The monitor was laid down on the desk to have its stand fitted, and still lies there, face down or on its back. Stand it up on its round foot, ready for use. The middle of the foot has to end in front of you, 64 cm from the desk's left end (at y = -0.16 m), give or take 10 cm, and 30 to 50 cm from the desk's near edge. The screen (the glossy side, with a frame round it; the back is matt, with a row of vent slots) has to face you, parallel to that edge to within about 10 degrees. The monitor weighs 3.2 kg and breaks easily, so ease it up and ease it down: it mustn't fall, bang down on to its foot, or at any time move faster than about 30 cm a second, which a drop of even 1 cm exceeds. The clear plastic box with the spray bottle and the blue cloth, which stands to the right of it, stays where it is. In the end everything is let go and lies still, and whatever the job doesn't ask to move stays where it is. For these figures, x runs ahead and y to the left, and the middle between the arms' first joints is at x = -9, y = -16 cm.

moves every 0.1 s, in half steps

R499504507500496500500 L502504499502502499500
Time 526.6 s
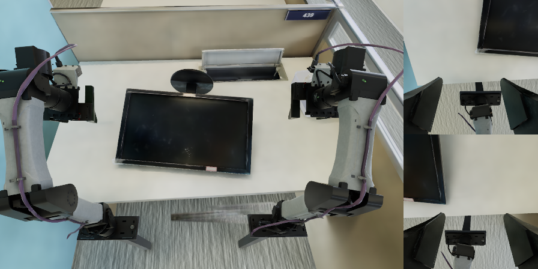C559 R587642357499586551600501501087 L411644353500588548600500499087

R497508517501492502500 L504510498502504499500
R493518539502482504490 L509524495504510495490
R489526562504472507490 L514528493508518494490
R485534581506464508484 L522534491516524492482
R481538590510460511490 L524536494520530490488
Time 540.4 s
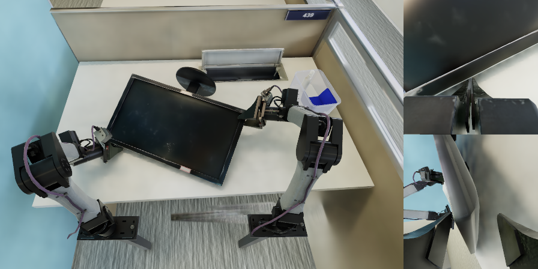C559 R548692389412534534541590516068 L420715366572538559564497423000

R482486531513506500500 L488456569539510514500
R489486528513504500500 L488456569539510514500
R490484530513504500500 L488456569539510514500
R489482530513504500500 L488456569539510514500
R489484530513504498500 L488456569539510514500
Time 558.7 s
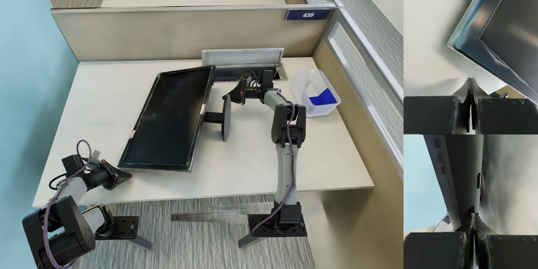C559 R530695422405520522520598495000 L434713334549565559551425541000

R470506481496494502500 L484494544513494507500
R484506477495494503500 L478490540513494509500
R486506464491492505500 L472486537515496508500
R485502454489492505500 L467486537515498508500
R482502433485490505500 L460488536514500506500
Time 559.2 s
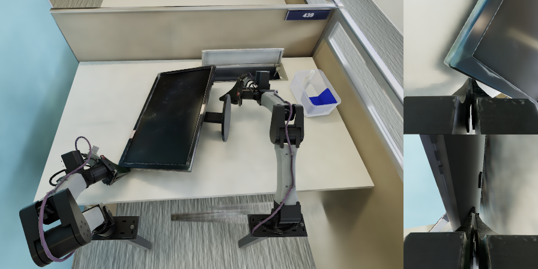C559 R528695421405520522519598495000 L431712339547564561552424539000

R477504411479488504500 L452484542520502508500
R477504388475488504500 L443482547524506508500
R473504372475486504500 L440480549525510505500
R468504362476486501500 L439480551524514503500
R461502356479484499500 L442482550523516502500
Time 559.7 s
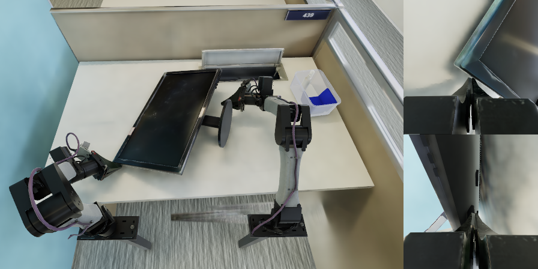C559 R530696414407524527522597489000 L422713344547563562552423538000

R500500500500500500500 L500500500500500500500
R500500500500500500500 L500500500500500500500
R490502507499494503500 L510502493
R494500492496494502500 L502506495
R495500496 L504504495
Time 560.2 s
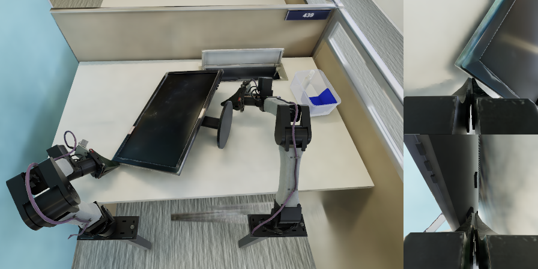C559 R529696414407525527522597487000 L420712345548562562553423536000

L504504495
R497506499 L504504495
R499506498 L503504496
R497506499 L503504496
R499506498 L504504495
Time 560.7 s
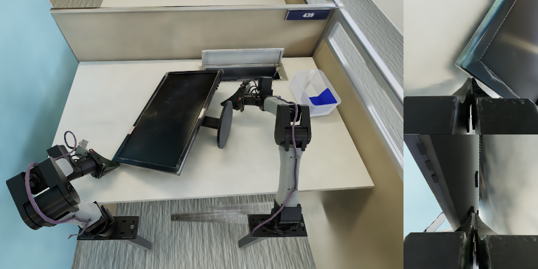C559 R529696414407525526522597487000 L420712345548562562553423536000

L503502496
L503502496
L503502496
L503502496
L503502496
R509496491505500497500 L515504490496502497500
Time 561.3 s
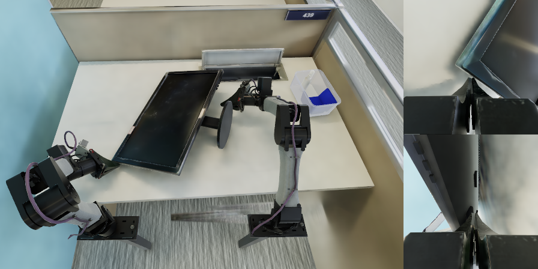C559 R529697414407525526522597487000 L420712345548562562552423536000

R517494480510500493500 L528506484494502496500
R511496472504496495500 L522502491496502497500
R504494464499496498500 L511498499503502501500
R497484459495494503500 L493490513507500505500
R494478454493494504500 L487488518510502506500
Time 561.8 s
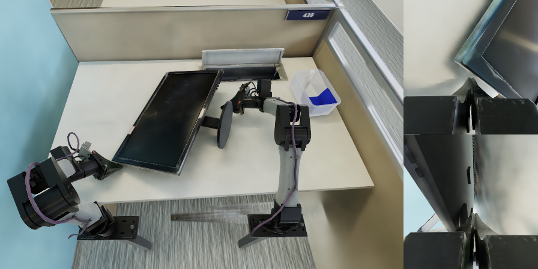C559 R529700412407527525524596488000 L422714344551563559551423538000

R492474444491492505500 L479484524513502507500
R487474430488490506500 L473482531515502508500
R482474417485486510500 L471482535517504507500
R477472402481482512500 L468484534518506504500
R472472397483482511500 L465482538518508504500
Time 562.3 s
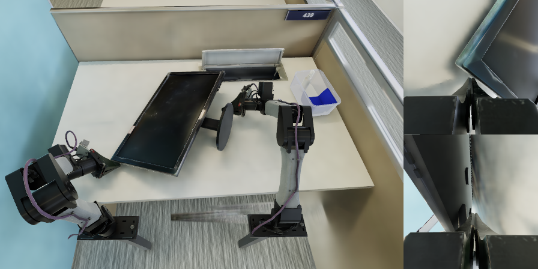C559 R531700408409530528527595486000 L420713346550562560551422537000

R470472396483482511500 L464480539520508503500
R467472396485482510500 L465478538520510503500
R464470399487484509500 L469480536517510503500
R463470400488484508500 L471480535516510501500
R461470401490484507500 L474480533516510501500
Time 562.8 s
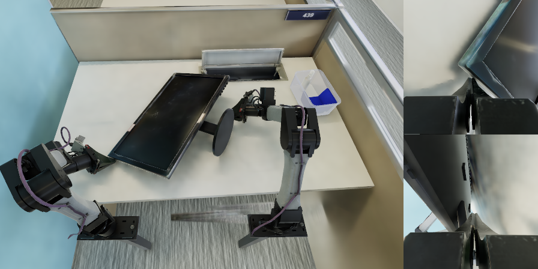C559 R531701401410533530528594481000 L414713350552560560552422534000

R459470402492484506500 L476480532515508499500
R456470401492484506500 L476480532515508499500
R452470401494484505500 L477480534514508497500
R450468402496484506500 L479482533514510497500
R447468401496484506500 L479482533514510497500
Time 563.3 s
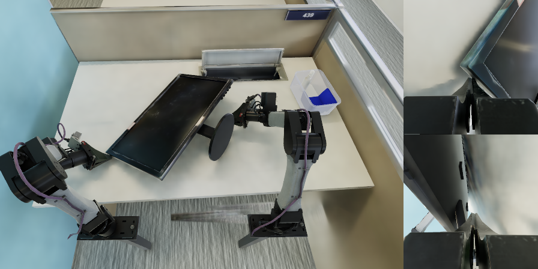C559 R532701395413536534531593479000 L410713354554559560552421531000

R445468400496484506500 L481480532514508497500
R443470401494482505500 L483480533513508495500
R442472399494482505500 L485480532512508494500
R441472398494482505500 L485482532512508494500
R440474396492484506500 L489482530512510494500
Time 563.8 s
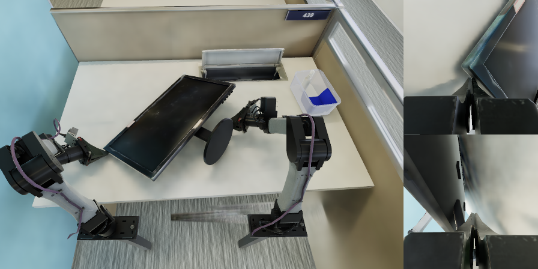C559 R531701389417541539533591475000 L405713359555557561553420528000

R440474396492484506500 L491480531512510492500
R439474398492484506500 L493480530511510490500
R439476398492484506500 L496480531511508490500
R439476398495482507500 L498480532510508488500
R439478398494484505500 L501478533510510488500
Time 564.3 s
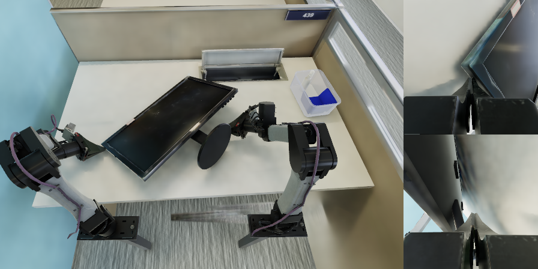C559 R529700382423545545536589471000 L400712364558555561552418524000

R438478397492484506500 L503478537509510487500
R439480398492484506500 L507478539510510488500
R442480404492482506500 L512478537508510489500
R446480411493482508500 L518480531507510487500
R448480415493482508500 L521480528505510488500
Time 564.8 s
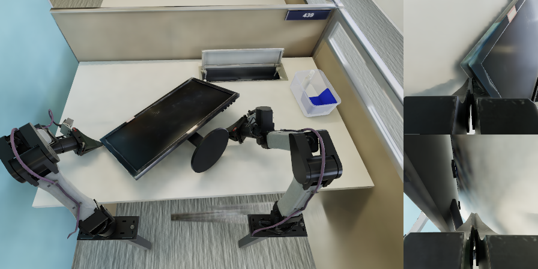C559 R527700377427549548538587468000 L397712370559553561552417522000

R450480415491482509500 L524482526505510488500
R449482414492480511500 L525482528505510488500
R449482414492480511500 L526482529505510488500
R448482416492478511500 L527484527503510487500
R450482420492478511500 L529484521503510487500
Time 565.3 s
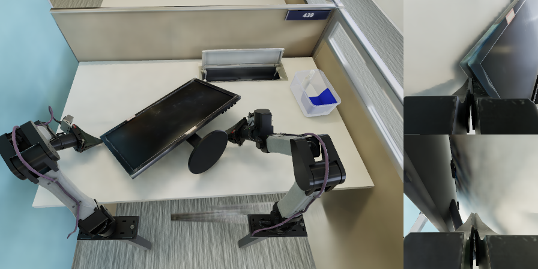C559 R526700375431551551538586466000 L396711373560552560552417520000

R452482423493476513500 L530484514503508487500
R453482425493474513500 L530486511503508487500
R453482425491474513500 L532486511503508487500
R451482426491474513500 L532486511503508487500
R451482426491474513500 L530486510504508489500
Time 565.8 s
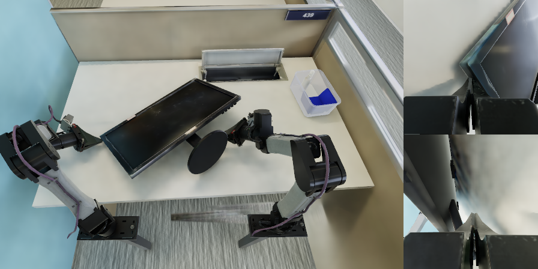C559 R526700375431551551538586466000 L396711373560552560552417520000

R451482426493474513500 L530486510504508489500
R451482426493474513500 L530486510504508489500
R459476424492474515500 L539492510501508488500
R466470421490472516500 L547496508498510487500
R465470413491474513500 L546496519498510487500
R462472407495478512500 L546496528498512487500
R459472406496482511500 L541494537500512487500
R456476410499486507500 L539492541500510487500
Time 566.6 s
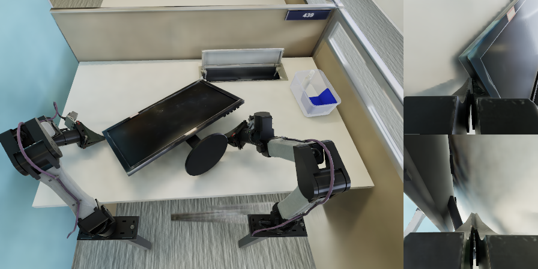C559 R526700370432552551540585466000 L398712378563552558552417519000

R456476414498488505500 L539492545498510487500
R456478417500490504500 L542492548497510486500
R456480419498492505500 L548494554498512487500
R456484419497494504500 L554494558495512487500
R460486422499496503500 L562494560495512487500
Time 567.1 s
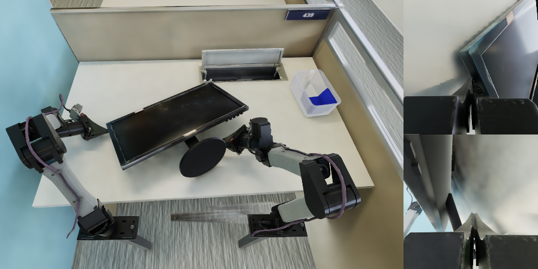C559 R525698365439554557543584467000 L400712386565551556552416517000

R461486423499496503500 L568494562495512487500
R463486427499496503500 L575494563495514487500
R465486430499498503500 L578494566495514485500
R466486434499498503500 L583496566495514485500
R500500500500500500500 L500500500500500500500
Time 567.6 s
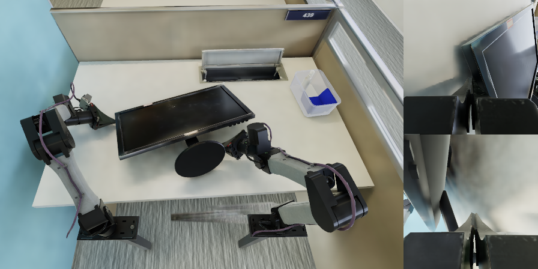C559 R525699360447559561547581463000 L406711400568551553552416515000

R500500500500500500500 L500500500500500500500
R495502503498494505500 L495500491
R496492500 L496490502
R500484504506500504500 L492490502
R500484504506500504500 L492490502
R506482504506500504500 L505492506500498504500
R513482503506500504500 L518494509497498504500
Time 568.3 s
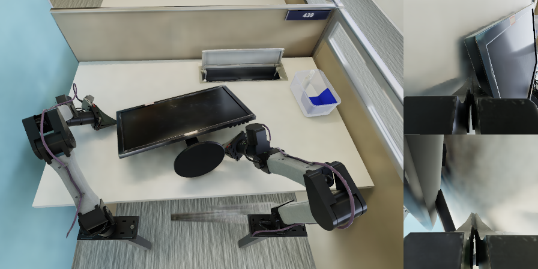C559 R524701359446561558547579461000 L408713399569552551551416517000

R530480498506500504500 L528490511498500501500
R545476495506498504500 L534484510501504497500
R571472493507500501514 L546476515504508494500
R584476489505498502506 L560470521506510490500
R562488484 L556468521507510487500
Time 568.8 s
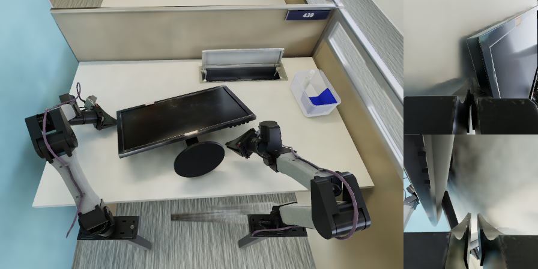C559 R535697361444558560545581463006 L410714400567555549553417520000

R562494480500494500500 L566462532509512487500
R566494480500490500500 L575460538510514484500
R557490484503492501505 L569458539512514483500
R563482492505492502506 L574458548512514483500
R564474494506488504506 L574458552512514485500
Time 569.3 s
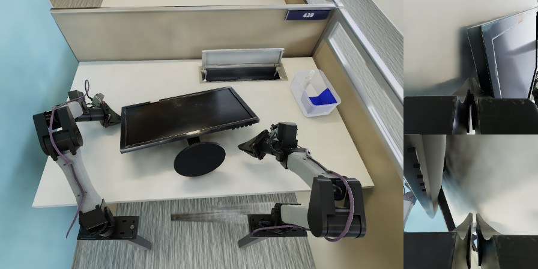C559 R547697359442558557544581462006 L417715404569555546552417521000

R555476497505490502500 L563456549512512485500
R563484495503490501500 L568456551513514486500
R561492487499486503500 L570456554513514486500
R552494487499488503500 L562456547513512486500
R559492488499488503506 L568454546513512486500
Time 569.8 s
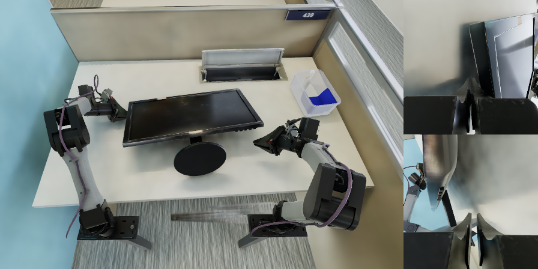C559 R561693361440556557544583465008 L424715410572555543552417520000

R562490484500486504506 L572454549512512487500
R548492484498488505500 L564456546514512488500
R559492483497490504500 L572454549514514488500
R556490478496488505500 L575454547514514488500
R546490481496488506500 L566454542514512488500
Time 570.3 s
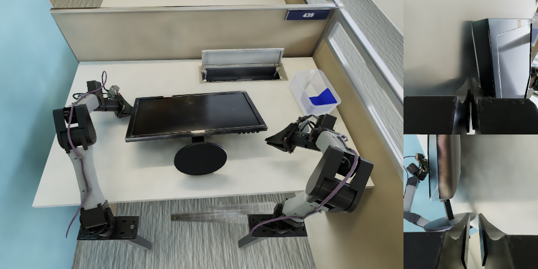C559 R573692363436555554545584468013 L430715415573555541552417519000

R550492484496490506507 L554454531512512489500
R546492485495488507507 L542454521512510489500
R545492504494488510512 L512462523513504495500
R539494519494488510508 L486470525514498502500
R514498536492486511515 L480468523515498503500
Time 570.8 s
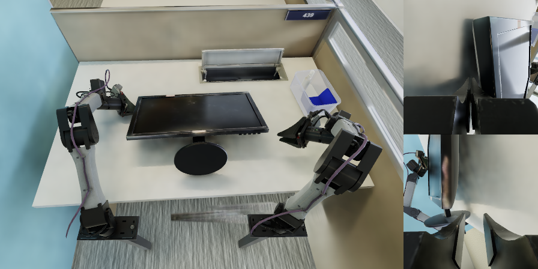C559 R587691369433553551546584472029 L433715417573555540552417519000

R498500548491488513510 L475466522515498503500
R483502560491488513516 L459462516515494503514
R475504565489488514511 L445456510514494506505
R478500545488494513507 L448456508514494506500
R481500546487496514511 L445446494513492504500
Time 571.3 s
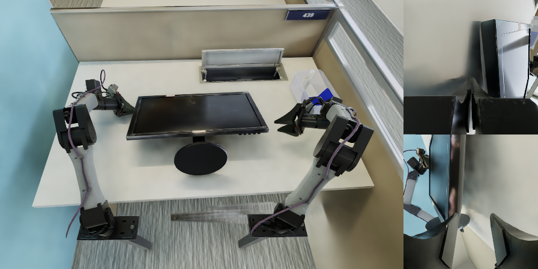C559 R587693383427551545546586478049 L428715418572555543551417520001

R482500549484498513510 L443436480511490504507
R486500543486498512506 L452438477509492504508
R477506543484498513508 L455434460505488502517
R472508546482498514508 L464436442501484497513
R476504537484500513506 L475448447499488498507
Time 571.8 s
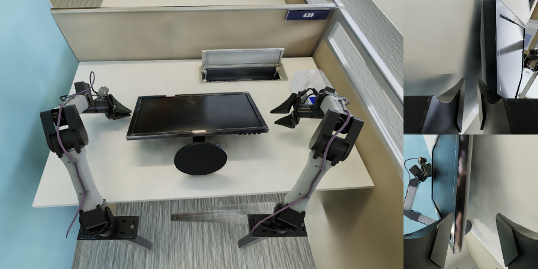C559 R585694396424550542546587480064 L422709409570555545548417527018

R475506531483502511505 L474440453503484496514
R476506523483502511505 L476438452502482495514
R484504522487504509500 L482448451500484496509
R484506513487504509500 L482448455503484496519
R485504505486504507500 L486454460506486499518
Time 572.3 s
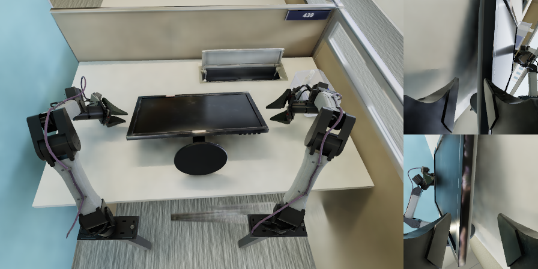C559 R582695401423549540544587477069 L421703398569555547541416536044

R490504507489504505500 L492460453504488498511
R492504506491502505500 L487464471507490501500
R494504501491502505500 L489468479510492502515
R496504500491504505500 L491474482511494504515
R494504496491504505500 L494476479509494504510
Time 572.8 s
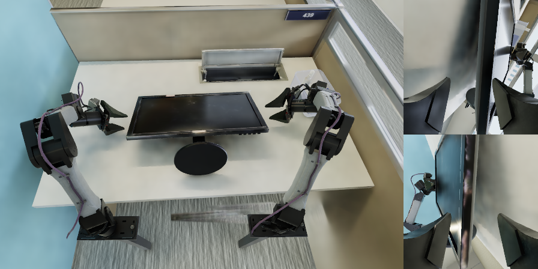C559 R581695403423549540543587476069 L422700390569554548538416539064

R494504496491502505500 L492474484511494504500
R495504496493502504500 L489474488511494504500
R495504496 L487476491512496505500
R497504495 L488480490512496505506
R498504496 L490480489510496506506
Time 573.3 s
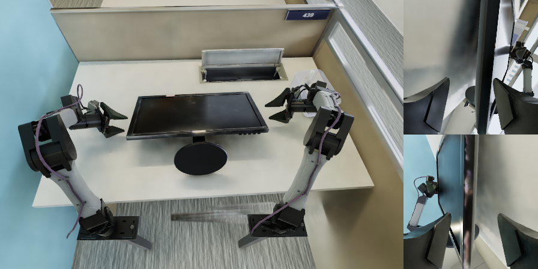C559 R581695403422549539542587474069 L423700387569554549537416540067

R498504496 L492480488510496506500
R498504496 L488480495512496505500
R498504496 L487482500512496505500
R498504496 L486482503510496506500
R498504496 L486482503510496506500
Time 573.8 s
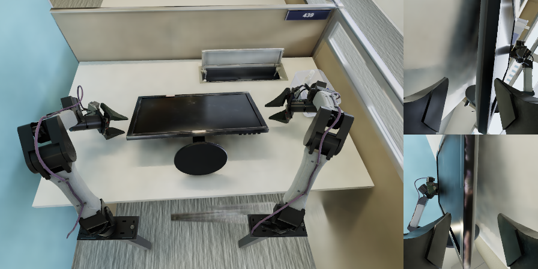C559 R581695403422549539542587473069 L424699385569554549537416539069

R498504496 L486482503510496506500
R498504496 L486482503510496506500
L487484502509496504500
L490492503506498504500
L496500500
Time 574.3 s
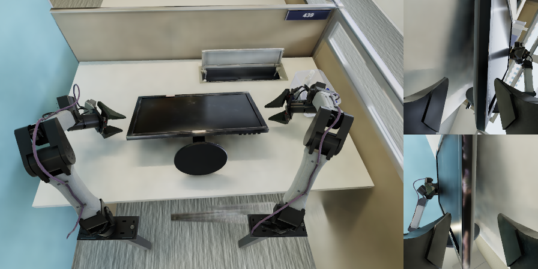C559 R580696402422549539541587472069 L422696386567553552538415536069

L498504501
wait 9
R497500499 L503504501
R495502498 L505506502497500499500
R489504496498500501500 L514508506498502496500
R486502498 L523510511496504493500
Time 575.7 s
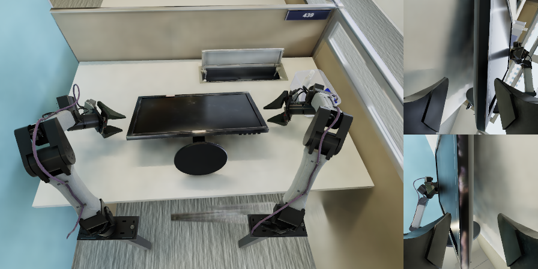C559 R579698401421550537540586470069 L422696386567552553539415536069

R477500498499500503500 L534514514494506492500
R470496499 L546516515492508488500
R467488501503500501500 L553516516492506488500
R464480505507502501500 L551508517495504489500
R468472507510502497500 L548504516497502490500
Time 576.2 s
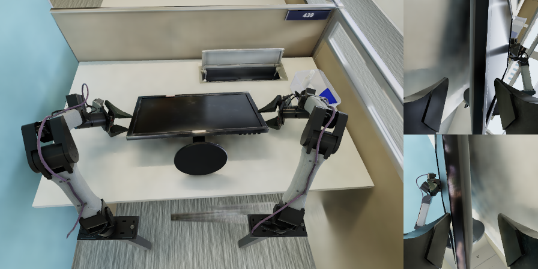C559 R572702399419547534536587465070 L429698388570552549538415536069

R471470508511500495500 L545508509497502490500
R477472512512500492500 L540508504495502491500
R484472513512502492500 L534504505496502493500
R490472512512502492500 L531502504496500493500
R492470511512502492500 L530504502497500495500
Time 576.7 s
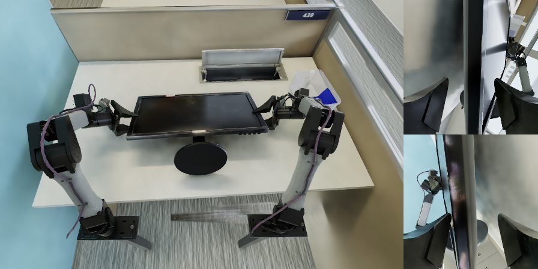C559 R566702398417546532534587464070 L434699389572550549535414537069

R495470512513502491500 L525504501497500495500
R496470511513502491500 L522500504
R498470510512502489500 L519496506
R504472512511502490461 L515498503499500498461
R508470512511504490461 L510498502499502498461
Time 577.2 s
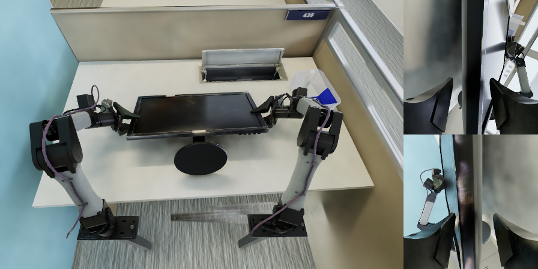C559 R564699399416543533532589467047 L437698389573548549534413536046

R514480511512504487460 L507500501499502498460
R518498504505504484462 L504508495496500500465
R518498504505504484462 L504508495494500501465
R518498504505504484462 L504508495494500501465
R518498504505504484490 L504508495
R518498504505504484490 L504508495
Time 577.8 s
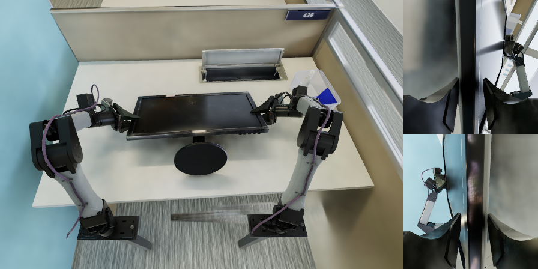C559 R563698399416543533533589468039 L437698390573547549533412535036

R513496504506502486490 L504508495
R511496504505502488490 L504506498
R511498504504502491490 L504506498
R511498504504502494490 L504506498
R509498504 L504506498
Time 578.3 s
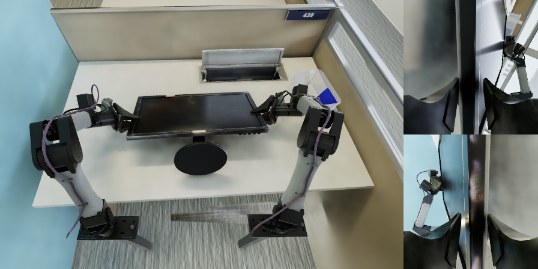C559 R564698399418547534537587468038 L437698390573547549533412535036

R508498503 L504506498
R508498503 L504506498
R508498503 L504506498
R508498503 L504506498
R508498503 L504504498
R508498503 L504504498
R506482504505500502490 L505488497498502501490
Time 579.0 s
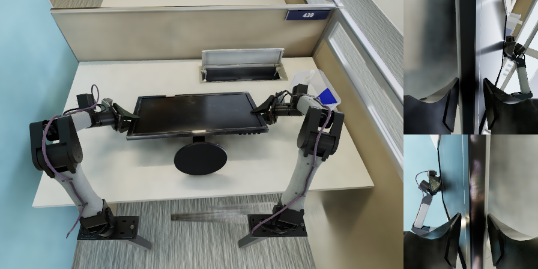C559 R564698399419547534538587468038 L437698390573548549533413535036

R504466503508498503490 L507474496500502500490
R499446503508498507490 L511456495500504496490
R496428500506498512490 L512440494503504492490
R494418501505498515490 L514432493504506489490
R491410500507496519490 L515424490504506487490
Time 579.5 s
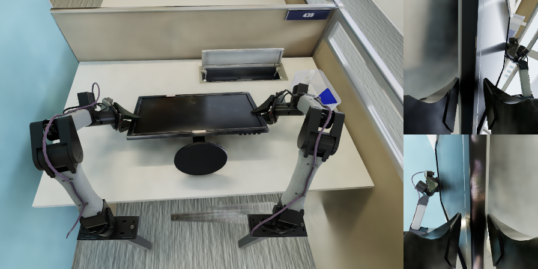C559 R564698399420550534540586469038 L437698390572551547536415538036

R490410503506496520490 L513424491506506486490
R490412503506498521490 L513426491508506485490
R488412504507498523490 L512426494510506484490
R488412504508498525490 L512426494510506484490
R488412504508498525490 L512426494510506484490
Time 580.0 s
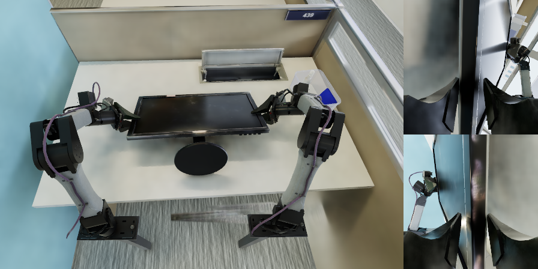C559 R564698399421551534542585468038 L437698390572552547536415539036

R488412504508498525490 L512426494510506484490
R487412505508498525490 L512426494510506484490
R485414505508498525490 L510428497512506485490
R482418505509498527490 L506430504517504485490
R480422506509496527490 L505434509521506485490
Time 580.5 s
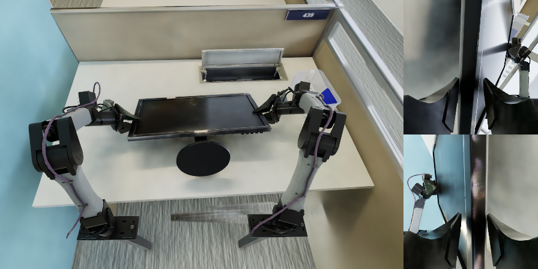C559 R566696398423554533543583466038 L439696386572555543535418546036

R479426506512496528490 L505440513522506486490
R478432505515494529490 L506442517527508486490
R477440503515494529490 L506446517527508486490
R477446503513492529490 L506452517525508487490
R478454500510492529490 L505458515523510488490
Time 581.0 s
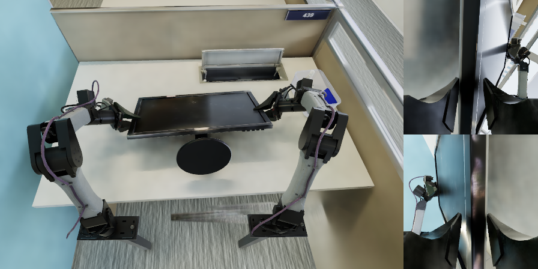C559 R566692399423554535543584466038 L439693387572553545534417544036

R477462498508492529490 L506466512519508488490
R476466497507492528490 L506470508515508490490
R477468494506492526490 L506476504512508489490
R478472491504492525490 L507478501511508490490
R478474489503492523490 L508480498508508489490
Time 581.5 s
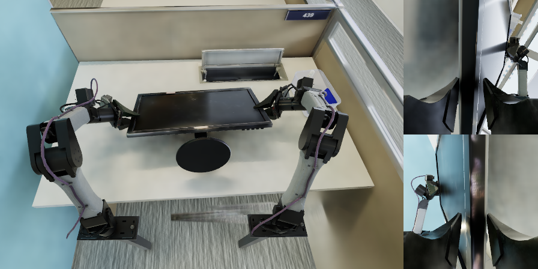C559 R566691400422551537541586469038 L438692389572551547534415540036

R478474489503492523490 L510482497506508490490
R480476488502492521490 L511484495506508490490
R480476488502492521490 L511484495504508489490
R483466493507490523490 L513474500511508490490
R488454499514490522490 L513462504516510492490
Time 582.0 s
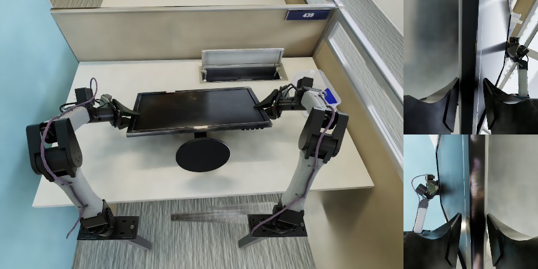C559 R566690400422550537541586469037 L438691389572550547535414538036

R488440504521488523490 L512450510522510491490
R488428508527486522490 L512438514528512493490
R488414513536484522490 L511426517535514493490
R488404515542482521490 L509416518538516494490
R488400515546482519490 L505410515543516496490
